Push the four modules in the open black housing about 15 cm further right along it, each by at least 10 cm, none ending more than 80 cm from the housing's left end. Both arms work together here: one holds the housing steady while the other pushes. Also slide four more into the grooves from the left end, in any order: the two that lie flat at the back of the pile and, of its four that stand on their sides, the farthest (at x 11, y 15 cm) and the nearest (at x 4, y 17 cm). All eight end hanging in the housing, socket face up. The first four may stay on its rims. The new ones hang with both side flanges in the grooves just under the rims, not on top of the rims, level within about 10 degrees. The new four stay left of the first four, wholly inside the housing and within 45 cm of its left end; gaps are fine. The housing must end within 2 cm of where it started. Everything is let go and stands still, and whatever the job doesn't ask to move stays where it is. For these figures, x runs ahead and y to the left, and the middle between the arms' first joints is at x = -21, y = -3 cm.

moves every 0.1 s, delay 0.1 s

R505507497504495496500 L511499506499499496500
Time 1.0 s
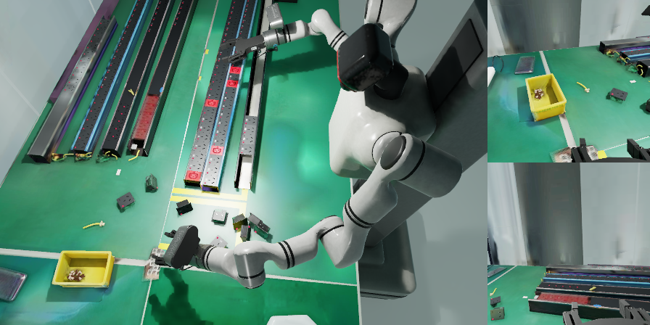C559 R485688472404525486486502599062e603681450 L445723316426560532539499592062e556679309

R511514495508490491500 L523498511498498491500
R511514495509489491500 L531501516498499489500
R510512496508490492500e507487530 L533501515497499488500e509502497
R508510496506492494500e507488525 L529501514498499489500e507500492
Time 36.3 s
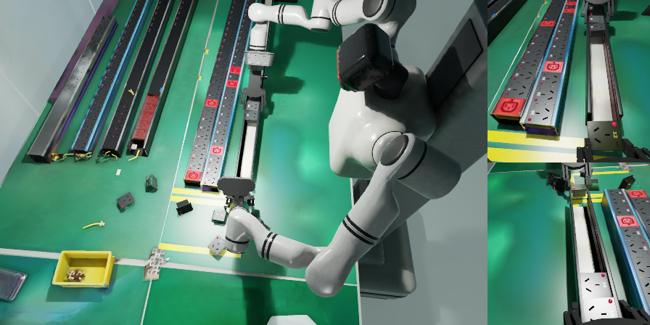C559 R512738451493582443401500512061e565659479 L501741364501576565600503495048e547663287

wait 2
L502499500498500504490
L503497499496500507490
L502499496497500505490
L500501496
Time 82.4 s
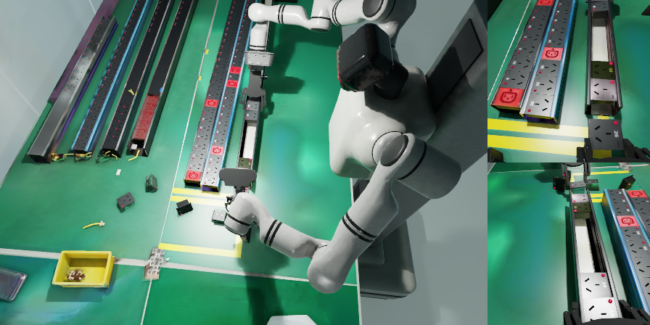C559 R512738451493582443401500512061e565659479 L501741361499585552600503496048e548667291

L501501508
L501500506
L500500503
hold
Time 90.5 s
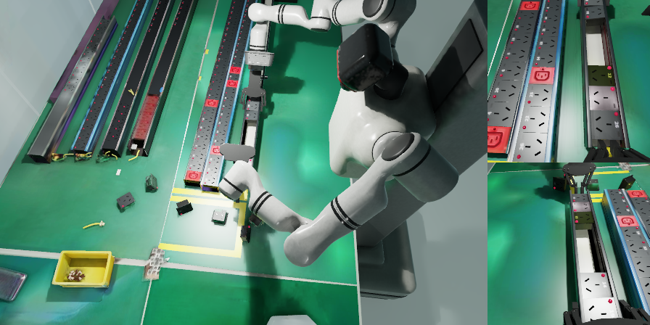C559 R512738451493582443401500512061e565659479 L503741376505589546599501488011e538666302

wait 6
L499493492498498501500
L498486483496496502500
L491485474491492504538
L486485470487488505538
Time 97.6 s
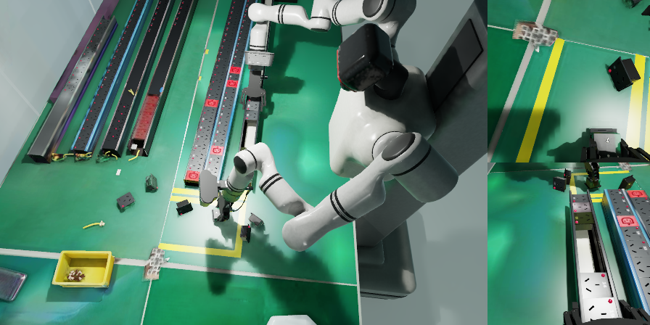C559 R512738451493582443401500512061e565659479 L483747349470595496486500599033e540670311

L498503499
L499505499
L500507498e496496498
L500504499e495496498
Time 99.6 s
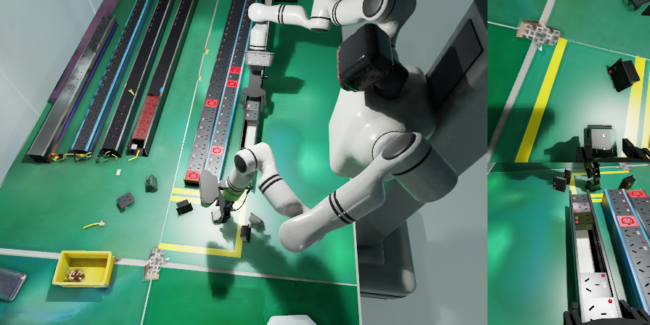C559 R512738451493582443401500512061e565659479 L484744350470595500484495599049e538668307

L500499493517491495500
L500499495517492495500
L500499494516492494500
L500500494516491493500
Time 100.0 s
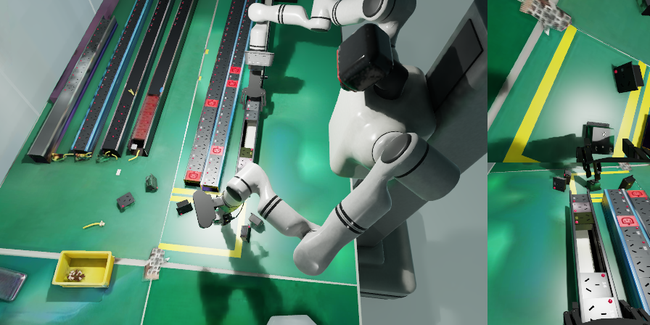C559 R512738451493582443401500512061e565659479 L484743348476595520472474592049e543668299

L500500496514475491500
L500500498512459487500e506505501
L502501502511457486500e504506506
L501500501510457486500
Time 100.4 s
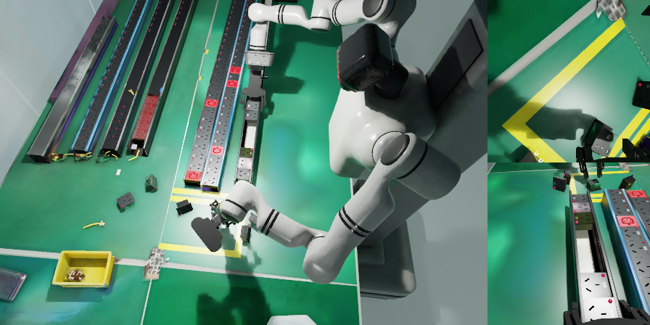C559 R512738451493582443401500512061e565659479 L483743347479593529431465563049e546669297

L502501500510457486500
L502501501510456486500
L502501500512473488500
L502500501515490492500
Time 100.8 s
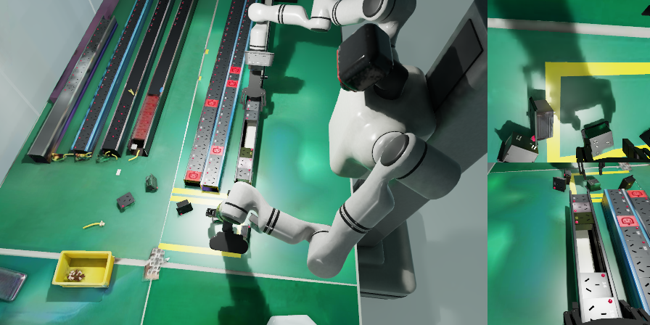C559 R512738451493582443401500512061e565659479 L484743347480593531403478505049e548672301

L500499496516492492500
L499498496516493491500
L498497496516493490500
L497497497515493490500
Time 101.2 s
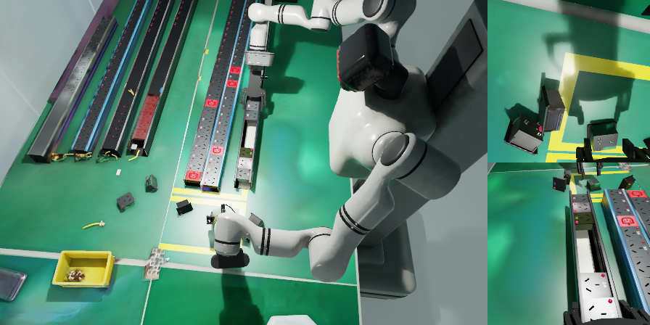C559 R512738451493582443401500512061e565659479 L485744346488586550401492490049e547671299

L497497498508496495500
L497496500
L498498501
hold
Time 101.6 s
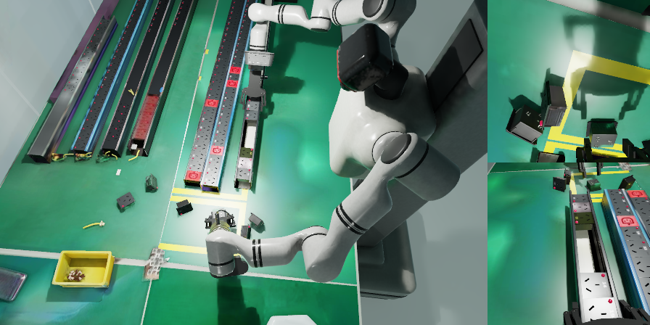C559 R512738451493582443401500512061e565659479 L484743345491581558401500485049e543668299

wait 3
L498505502
L498510505501501500500
L499508506
L498505506
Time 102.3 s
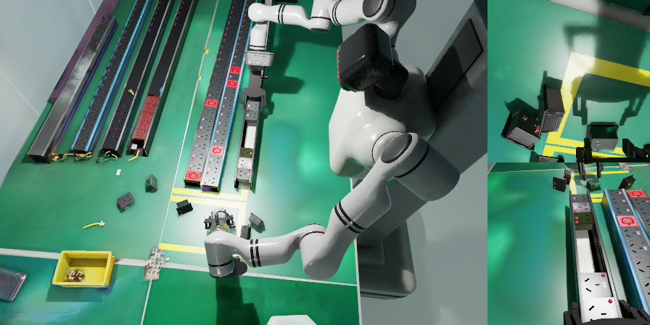C559 R512738451493582443401500512061e565659479 L484746346491581558401500485049e542668300

L499506506
L500506506
L500506505
L500506505
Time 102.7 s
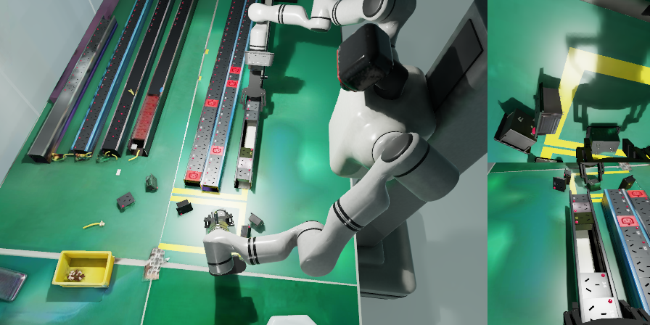C559 R512738451493582443401500512061e565659479 L483748348491581559401500485049e541668302

L500506506
L501505504
L501502502499500500460
L501501500499500500460
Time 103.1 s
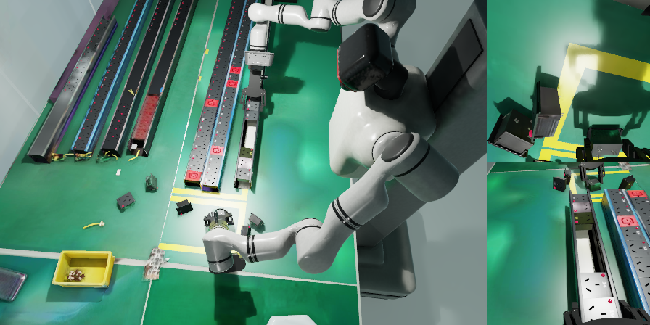C559 R512738451493582443401500512061e565659479 L482749350491581559401500485043e540668303

L502502500500500500464
L502502500500500499466
L502502500500500499466
L502501500500501500466
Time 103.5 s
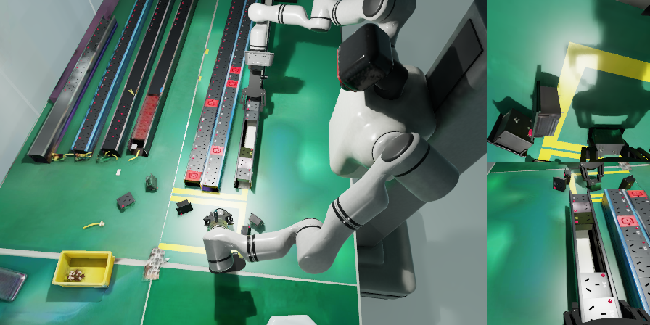C559 R512738451493582443401500512061e565659479 L482749350491581559401500485035e540668303

L502501500
L502501500
L502501500
L501501500
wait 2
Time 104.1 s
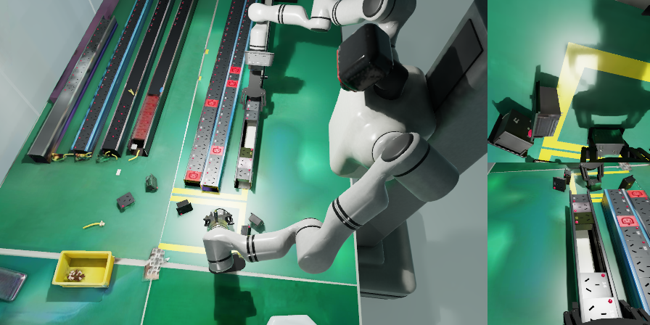C559 R512738451493582443401500512061e565659479 L482749350491580559401500485035e541668303

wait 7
L504491499
L506482498500501501490
L514476495502506506490
L523474491504511509490
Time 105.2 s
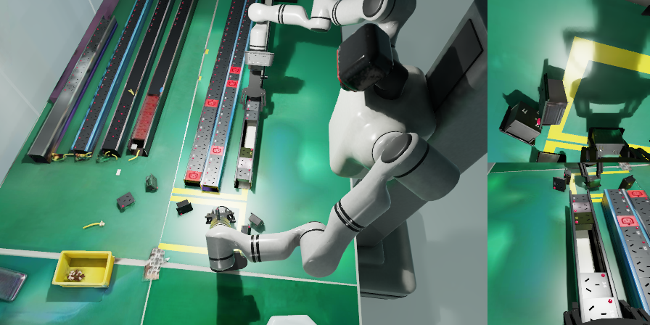C559 R512738451493582443401500512061e565659479 L485744350491580560401498488035e544669300

L530473489506512510490
L529471489506511512490
L531473488506511512490
L533474489506511512490
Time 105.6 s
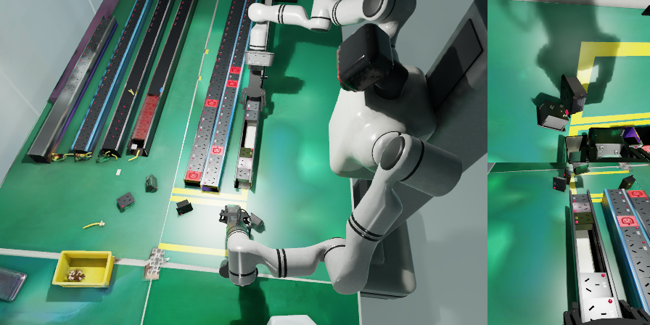C559 R512738451493582443401500512061e565659479 L497733347490573567402482505035e557673293

L533482488505509511490
L533490489505509511490
L524495491503506508490
L510497496499516518490
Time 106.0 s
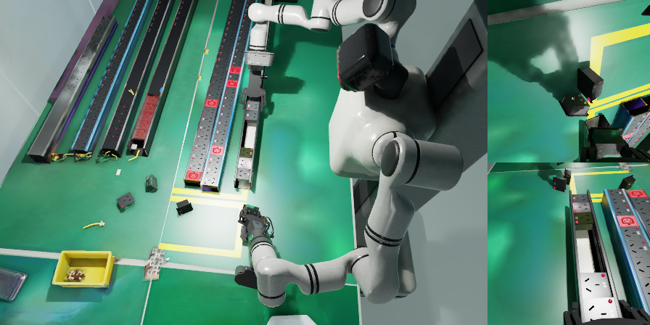C559 R512738451493582443401500512061e565659479 L510727343489566574408466517035e570674289

L501497499496528532490
L498498499495530535490
L498498499495530536490
L498498499495530536490
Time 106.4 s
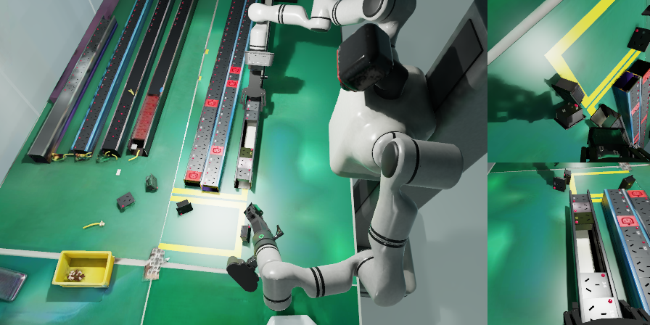C559 R512738451493582443401500512061e565659479 L512726342489565575446433551035e572674287

L498499499494530535490
L498499499494530535490
L498498499495531536490
L499498499495531536490
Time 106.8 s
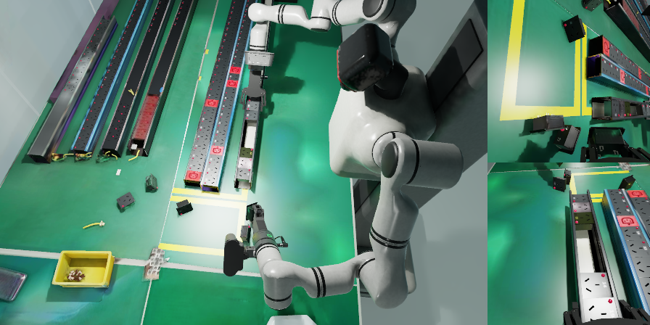C559 R512738451493582443401500512061e565659479 L512726342489565575516427566035e573673286

L499499499494530535490
L498499499494530535490
L498498499495530535490
L512503495499520524490
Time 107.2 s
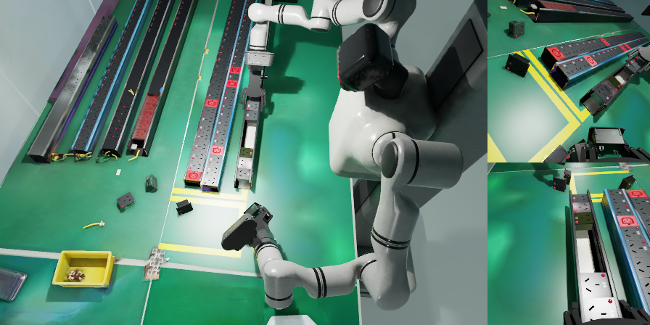C559 R512738451493582443401500512061e565659479 L512726342489566575578459548035e574672286

L526508492503510514490
L524508493504505507490
L521511494505504507490
L523516493505507511490
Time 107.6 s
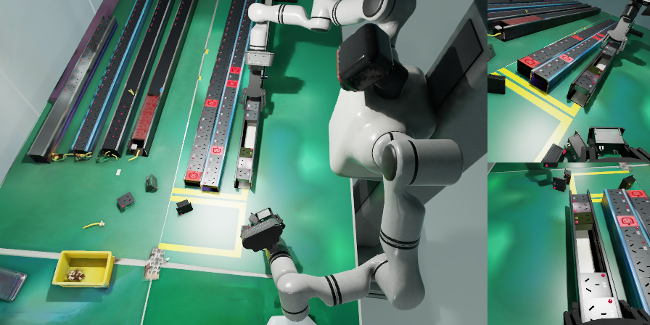C559 R512738451493582443401500512061e565659479 L521730340489561578592476532035e581673286

L521515495504505508490
L518514496504504508490
L519516495504505510490
L518515495504504508490
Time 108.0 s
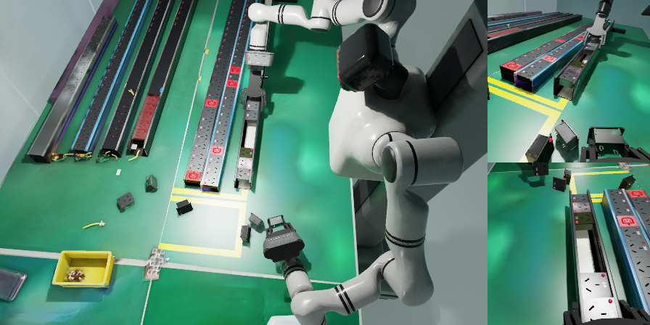C559 R512738451493582443401500512061e565659479 L530737337488555583597489522035e586674288

L513511497503503507490
L509509497502503506490
L507507497502502505490
L504505498502501504490
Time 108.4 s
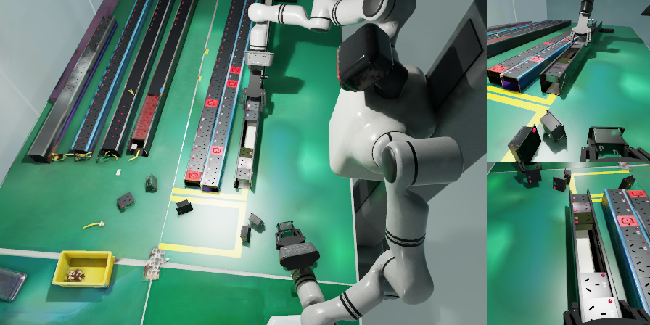C559 R512738451493582443401500512061e565659479 L537743335487550585599497516035e586674288

L501505499
L499505500
L498504500
L498505499
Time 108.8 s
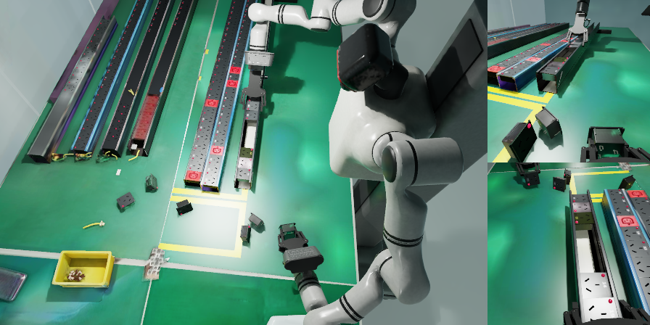C559 R512738451493582443401500512061e565659479 L538745335487549586599499516035e585674289

L497506499
L497506500
L497503500
L498500499
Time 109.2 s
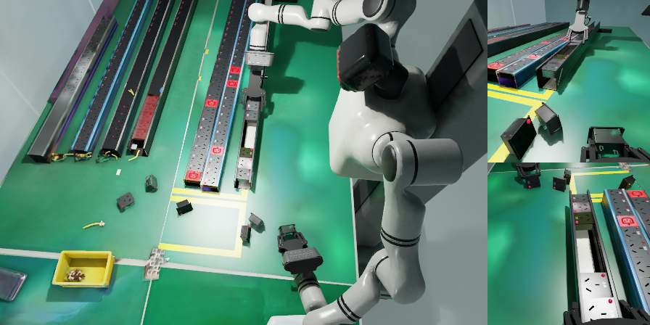C559 R512738451493582443401500512061e565659479 L538748335487549586599499516035e583675289

L498499499
L498499499
L498499499
L498500499
L498500499
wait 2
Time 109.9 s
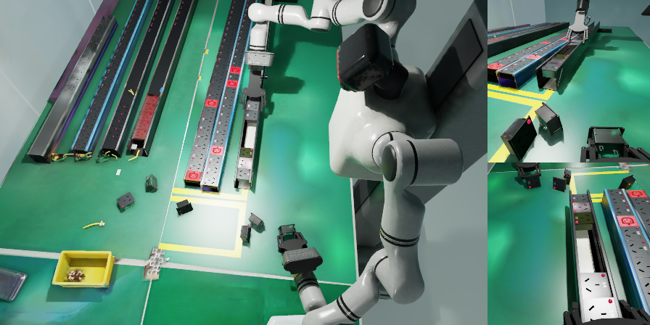C559 R512738451493582443401500512061e565659479 L538748335487549586599499516035e582675289

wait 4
L500500500500501501514
L500500500500501500511
L500499500500500500509
hold
hold
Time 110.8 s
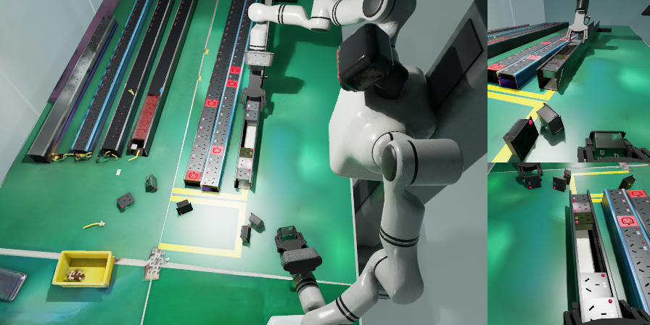C559 R512738451493582443401500512061e565659479 L538748335487549586599500515045e582675289

hold
L501494494498500500517
L503489486496500499516
L503493489489500498510
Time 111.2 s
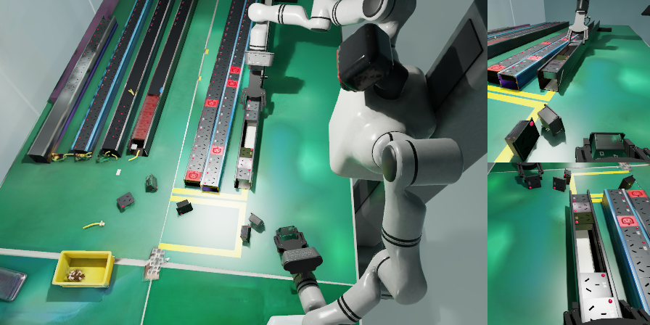C559 R512738451493582443401500512061e565659479 L538746334487550586599500515056e585674288

L502497498483500497500
L502499503481500498500
L502500503480500498500
L501500503480501498500
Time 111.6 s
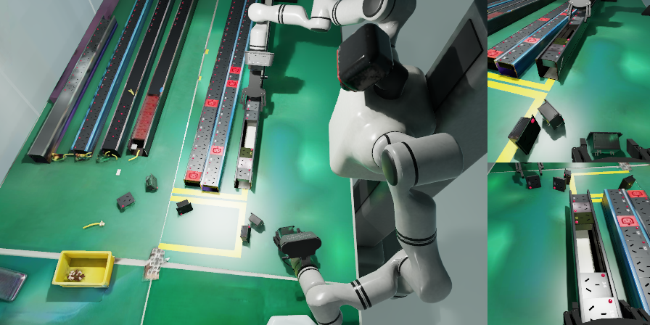C559 R512738451493582443401500512061e565659479 L538744333489570571599499516061e595672289

L500500503481501498500
L499499502481500498500
L499499503481501498500
L498498504481502498500
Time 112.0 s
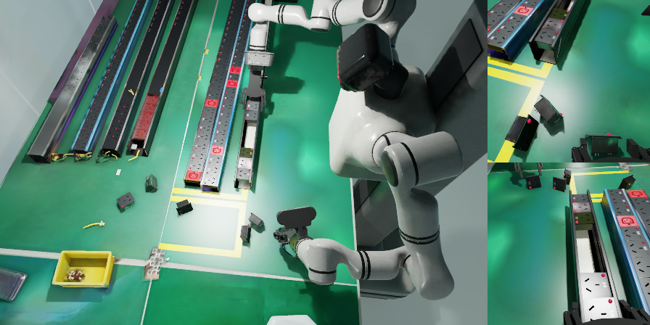C559 R512738451493582443401500512061e565659479 L538743334493587549599499516061e596673291

L497497503481501498500
L496497503481501499500
L496497504481501499500
L496496506481501498500
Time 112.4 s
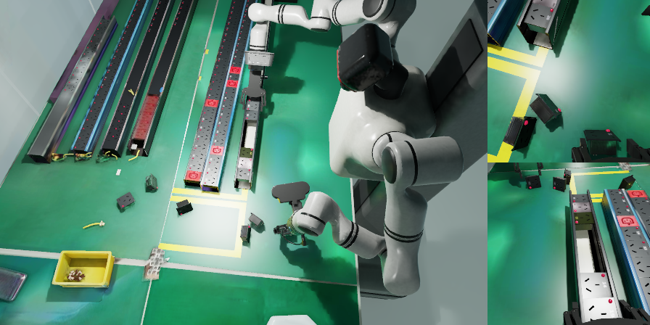C559 R512738451493582443401500512061e565659479 L539743335498598522599499516061e585677295

L495495507481502498500e446506517
L495495507482502498500e444501519
L494496503481502499500
L496496506481502498500
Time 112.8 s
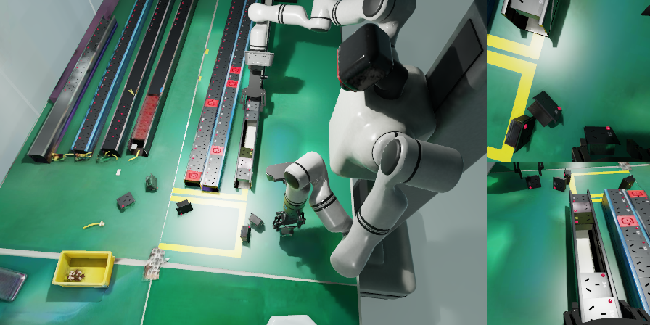C559 R512738451493582443401500512061e565659479 L538742336502600493599499516061e565680304

L498495509482502498500e459494538
L498495509482501498500e455485533
L496495506482502497500
L497495507482502497500
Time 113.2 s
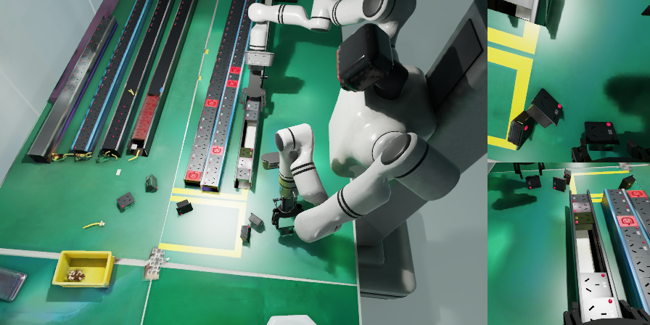C559 R512738451493582443401500512061e565659479 L538741338506594465599500517061e548677319

L499495508482502497500
L499495509482502497500
L499496509482502498500
L497497507490502499500
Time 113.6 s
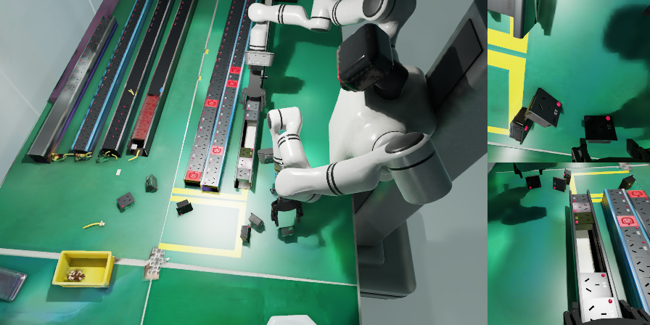C559 R512738451493582443401500512061e565659479 L538739339510579440599499516061e538668337

L496498507
hold
hold
hold
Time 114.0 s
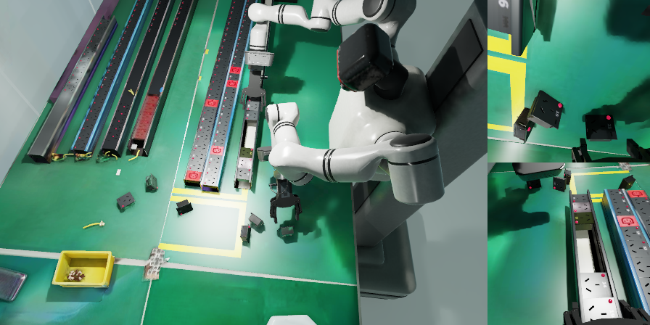C559 R512738451493582443401500512061e565659479 L537738341510576436599500515061e534661344

hold
L500506497
L500510495501501501500
L500508496
L500506496e493493498
L499506495e491490499
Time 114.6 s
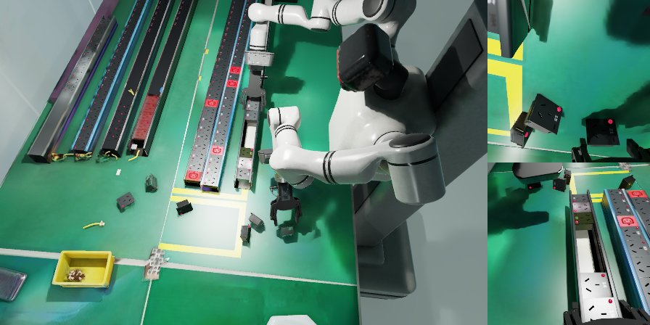C559 R512738451493582443401500512061e565659479 L537742339509577436599500514061e534662343

L498504497
L499505496
L501505495
L500505495e495495499
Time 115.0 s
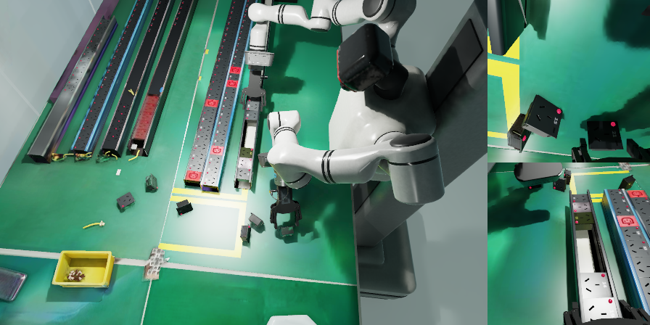C559 R512738451493582443401500512061e565659479 L537744337509577436599500514061e532660342

L499504497e494492501
L498501500501500500460
L499500500500500500460
L500499500500500500460
